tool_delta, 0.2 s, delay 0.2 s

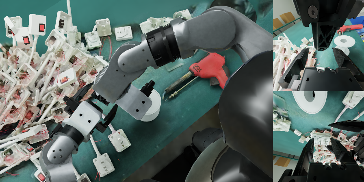R -67 656 242, -14 94 30, -59 16 -79, 43. L -79 667 224, 49 28 83, 79 27 -55, 65. Camera 770, -1 94 33, 100 1 0

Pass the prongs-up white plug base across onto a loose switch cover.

R498500497499500501494 L508494500501502503501
